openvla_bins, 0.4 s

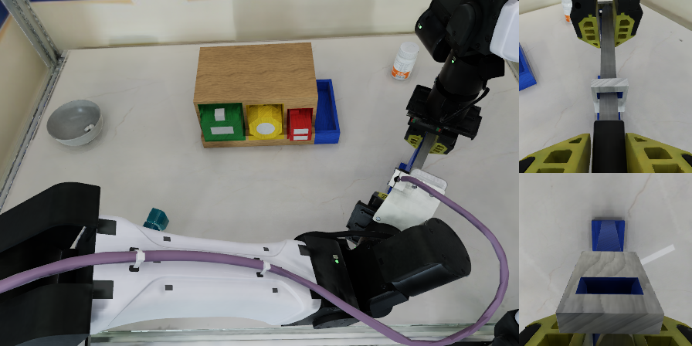R 279 -46 608, 5 54 84, 87 40 -30, 15. L 202 49 521, 48 -42 77, 85 42 -31, 21. Camera 619, -5 -54 -84

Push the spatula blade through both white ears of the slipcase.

128 128 128 128 128 128 0 132 122 132 128 128 128 0
